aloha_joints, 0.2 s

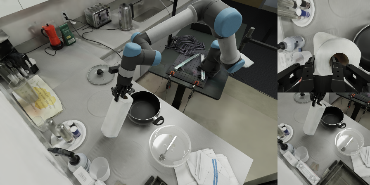R joints -203 -54 74 -130 -81 68, 804 -152 336, 39 1 -92, -92 0 -39, 31. Camera 1086 293 1048, -43 -44 -79, -72 69 0
[-3.542, -0.947, 1.283, -2.271, -1.411, 1.195, 0.36]

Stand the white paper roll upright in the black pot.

[-3.531, -1.034, 1.115, -1.759, -1.522, 1.179, 0.00]
